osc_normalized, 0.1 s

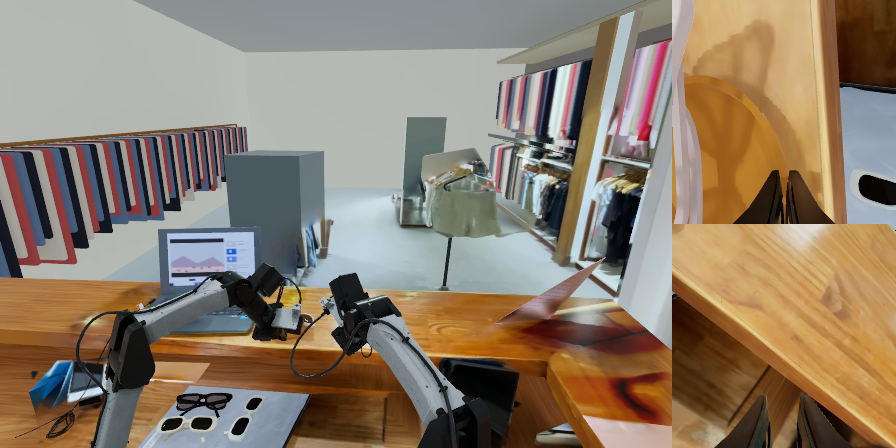R 277 -215 329, 75 2 -66, 45 -74 49, 16. L 366 -9 253, 40 -36 -84, -89 8 -46, 6. Camera -476 -219 852, 95 7 -30, 7 -100 0

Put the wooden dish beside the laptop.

[0.000, 0.000, 0.000, 0.000, 0.000, 0.000, 0.65, -0.002, 0.001, 0.040, 0.000, 0.000, 0.000, 0.96]
